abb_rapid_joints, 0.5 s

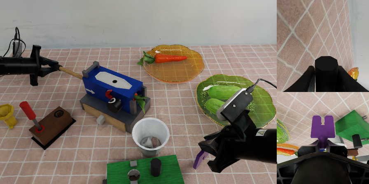R joints 23 69 -30 42 20 -55, 252 -130 113, 48 45 -76, -69 73 0, 15. L joints 22 148 -126 -68 59 1, 617 349 70, 64 -59 -49, 43 -27 87, 20. Camera 13 19 529, 70 1 -71, -1 -100 -3
T_ROB_R: MoveAbsJ [23.0,69.2,-30.4,42.0,19.7,-55.3], vmax, fine, tool0;
T_ROB_R: g_MoveTo 14.7;
T_ROB_L: MoveAbsJ [22.3,148.2,-125.5,-67.9,58.6,0.5], vmax, fine, tool0;
T_ROB_L: g_MoveTo 19.6;

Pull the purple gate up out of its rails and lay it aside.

T_ROB_R: MoveAbsJ [23.2,71.5,-27.6,52.8,16.0,-66.8], vmax, fine, tool0;
T_ROB_R: g_MoveTo 0.0;
T_ROB_L: g_MoveTo 0.0;
